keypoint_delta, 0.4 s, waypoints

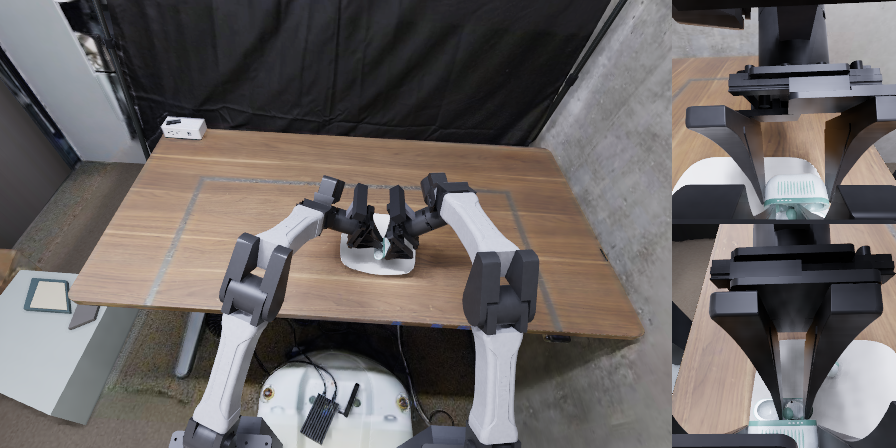R 164 741 511, -74 67 5, 8 2 100, 59. L 136 737 524, 95 32 -8, -9 2 -100, 18. Camera 826, 3 78 62, 100 -3 0

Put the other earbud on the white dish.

R516504500498499509502501499 L495498504502493505502491495
